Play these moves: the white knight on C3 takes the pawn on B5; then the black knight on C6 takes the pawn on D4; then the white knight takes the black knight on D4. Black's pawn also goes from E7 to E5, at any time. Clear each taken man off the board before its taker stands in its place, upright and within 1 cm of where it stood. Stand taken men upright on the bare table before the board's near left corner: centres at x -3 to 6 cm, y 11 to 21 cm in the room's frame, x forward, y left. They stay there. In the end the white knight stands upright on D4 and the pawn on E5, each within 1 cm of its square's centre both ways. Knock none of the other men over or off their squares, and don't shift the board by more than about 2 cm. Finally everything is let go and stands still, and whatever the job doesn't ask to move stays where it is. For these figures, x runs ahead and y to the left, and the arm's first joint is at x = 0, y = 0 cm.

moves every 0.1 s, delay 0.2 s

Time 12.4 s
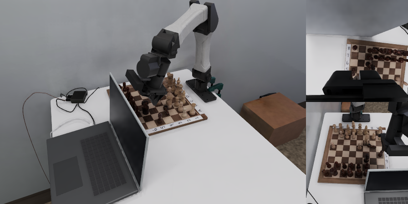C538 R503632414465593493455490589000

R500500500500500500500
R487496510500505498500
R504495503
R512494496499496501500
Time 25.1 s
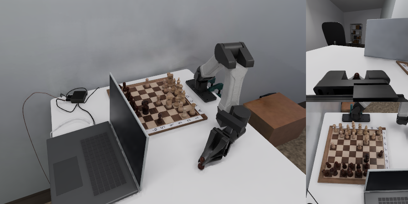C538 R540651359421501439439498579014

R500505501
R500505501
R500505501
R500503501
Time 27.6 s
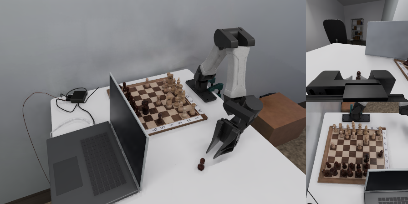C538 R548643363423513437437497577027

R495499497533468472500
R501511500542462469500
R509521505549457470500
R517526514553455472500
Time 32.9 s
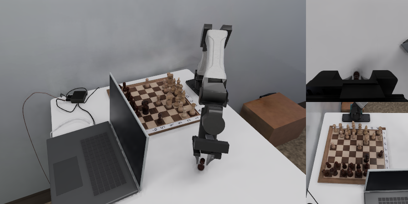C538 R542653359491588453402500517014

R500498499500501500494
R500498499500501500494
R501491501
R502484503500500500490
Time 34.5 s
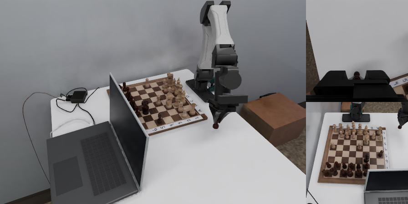C538 R567643405505588452401499489014

R531506569502492500490
R523508564504495501490
R512516547505499502490
R503523534505502503490
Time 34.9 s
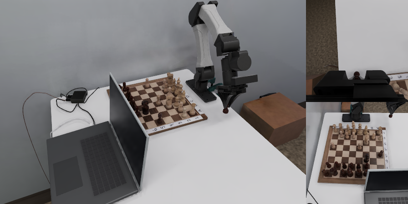C538 R581641425515585450404501472014

R496529521504505503490
R493529513502506503490
R495521505500505501490
R498514499497503500490
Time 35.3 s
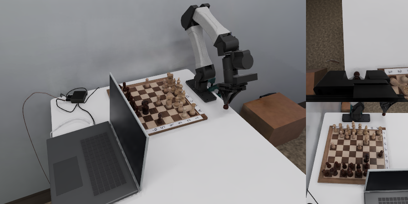C538 R582648434513589456404500471014

R499507496496503499490
R499505496497502500490
R498504498498502500490
R498504499
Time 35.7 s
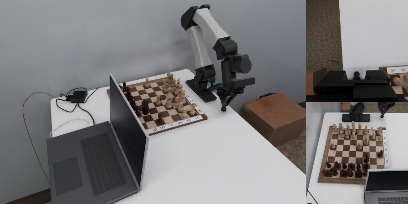C538 R582651434513588455404500471014

R498504500
R498505501
R498504501
R498503501
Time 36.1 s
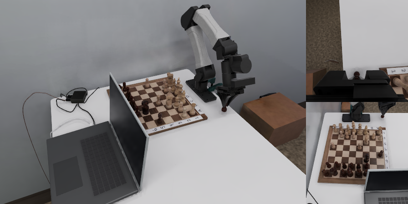C538 R582651433513588454404500472014

hold
hold
hold
hold
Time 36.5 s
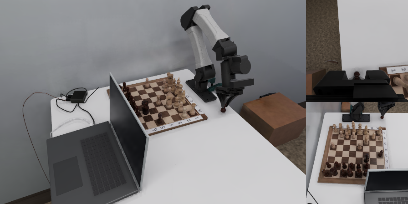C538 R582652434512588454404499473014

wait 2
R500500500500500500520
R500499500500500500520
R500492501500500500519
R500485500
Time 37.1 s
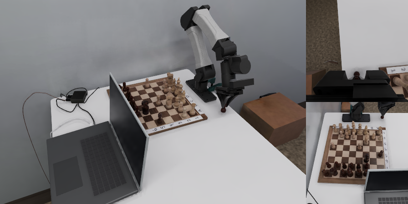C538 R582652434512588454404499473024

R499468501
R498452500500501500500
R488449500500508500500
R476457505501514501500
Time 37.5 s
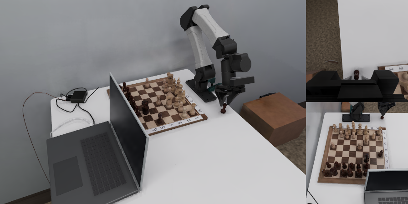C538 R582645433513587453404500473034

R454478514504526502500
R439491519506534502500
R430497521506541501500
R430499520505542501500
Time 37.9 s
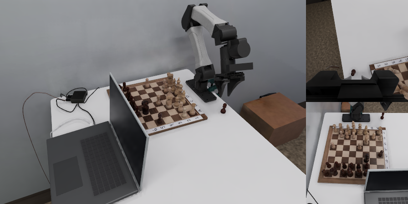C538 R572634432502585448400501497034

R433500519505541500500
R435501517504539499500
R436500515503538499500
R436499511502537499500
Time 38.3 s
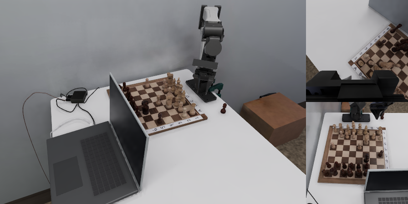C538 R547634438474586456413499550034

R442496504499532500500
R445491498497529501500
R458489495495521503500
R467488494495516504500
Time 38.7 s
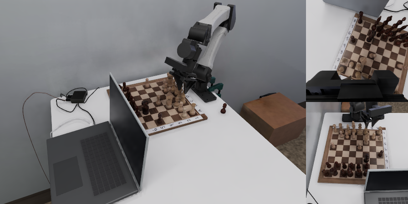C538 R530637444464590476440498580034

R479489494496509504500
R487491495498505502500
R491492495498502502500
R492492496
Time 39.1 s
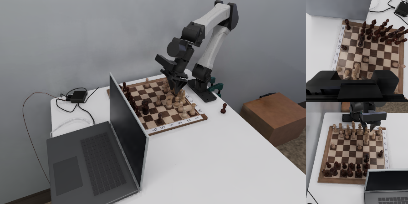C538 R524636443459589478450499587034

R493492497
R493492497
R495493497
R497496498
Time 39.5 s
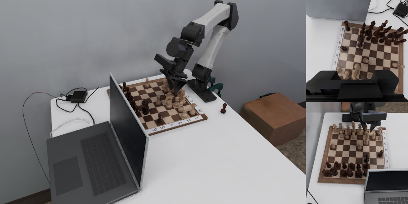C538 R522635443458588478451499587034

hold
hold
hold
hold
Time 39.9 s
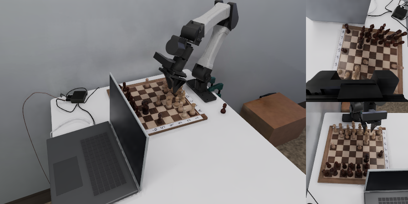C538 R522634442457587477451499587034

hold
R495507498
R491515496
R489527496
R492537496
R498536499
R500527498
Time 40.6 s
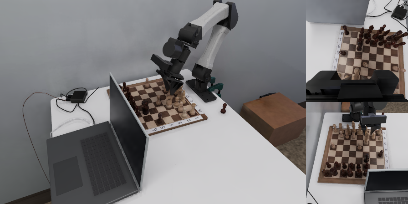C538 R518639441456587478454499589034

R499514497
R500508497
R503507499
R505509501
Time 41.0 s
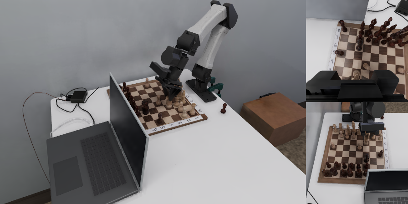C538 R517644441456587478453499589034

R506509502501498497500
R507509502501498497500
R506508503501498497500
R505506502
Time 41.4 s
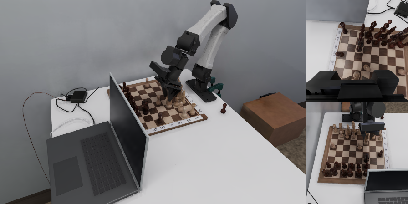C538 R517645441456587478453499588034

R503503501
R501500500
hold
hold
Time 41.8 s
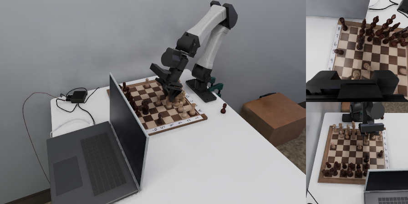C538 R518646441458588477452499588034

R500500500500501501474
R500500500500501501474
R500500500500501501486
R500500500500501500490
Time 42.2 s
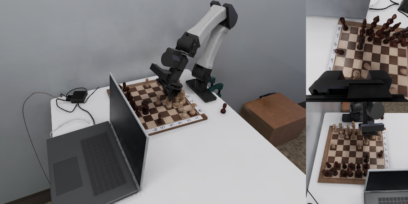C538 R518646441458588477452500588019

R500500500500501500490
R500500501500500500490
R499493499
R498486498
R489480488
R479475479500498501490
R464479465500497501490
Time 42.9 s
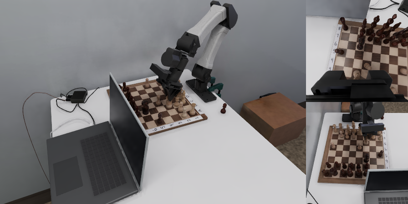C538 R518646441458588477452500588017

R458487458500495501490
R461496460500495501490
R466499464498495502490
R478503475497495503490
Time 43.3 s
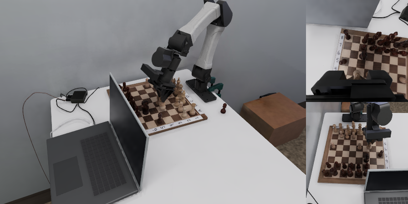C538 R507643431460589479451499587017

R485507482497496503490
R491506487497497503490
R494507490498497502490
R497506493499497501490
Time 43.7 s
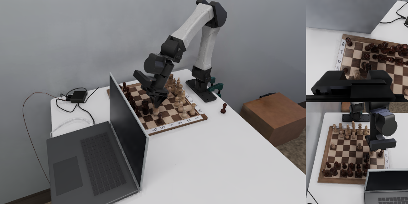C538 R502645426459589478449498586017

R498504495
R499502496
R500501496
R500502496
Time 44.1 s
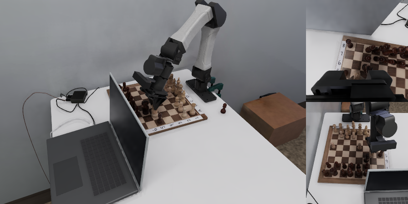C538 R501646425458588477449499586017

R500502496
R500502497
R500501498
hold
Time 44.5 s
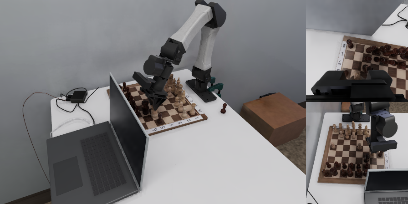C538 R501646425458588476448498585017

hold
R500500499500500499514
R500499499500500499513
R500492499499500499512
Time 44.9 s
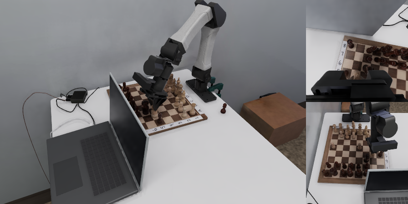C538 R501646425458588476447498585018

R499482499
R500467506499501501500
R501455512500502502500
R508458532500504502500
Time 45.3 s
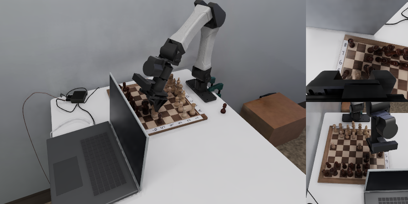C538 R501645424460588475446500584028

R514466549500505501500
R519484562501506500500
R524501566503506498500
R524514551504503496500
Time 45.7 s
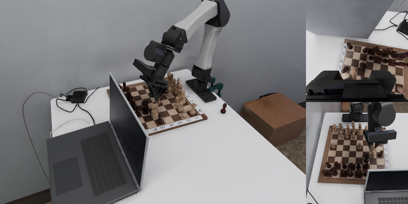C538 R502633433455585474451501587028

R519517536504501496500
R512510519502499498500
R507504510
R503498506
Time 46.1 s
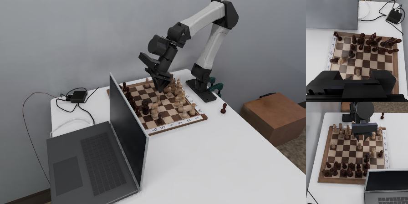C538 R507637446457588478454500589028

R502497505
R502497505
R502497505
R502497504
